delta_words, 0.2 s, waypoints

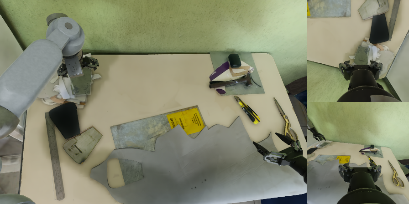R 528 673 199, -29 59 75, 93 1 36, 102. L -144 783 451, 3 98 20, -94 10 -34, 102. Camera 853, 17 90 41, 98 -18 0

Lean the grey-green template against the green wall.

L left 11 down 18 away 7 tipnear 3 cw 9 tipleft 4
